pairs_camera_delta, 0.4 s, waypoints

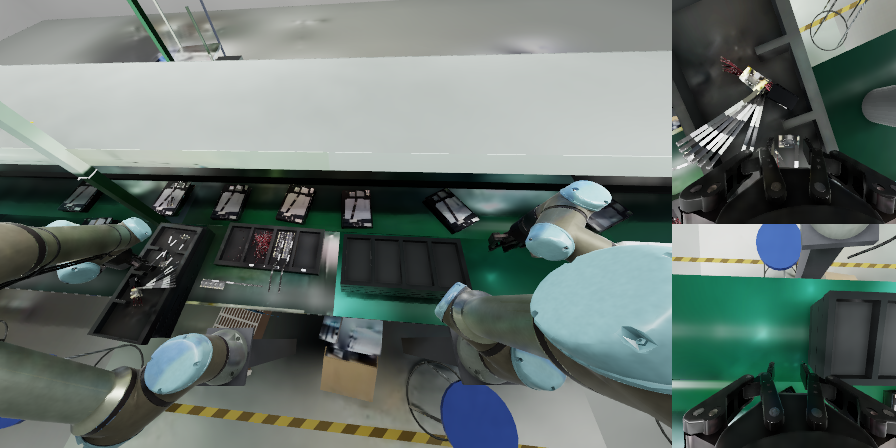R 578 85 732, 4 48 87, -100 -4 7, 45. L -789 175 866, 6 49 87, -87 -40 28, 49. Camera 916, -5 -49 -87

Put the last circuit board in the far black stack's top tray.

R: grip=-1 | L: position x=+7 y=-24 z=-72 rotation rx=+0.2 ry=-0.1 rz=+0.0 grip=+1
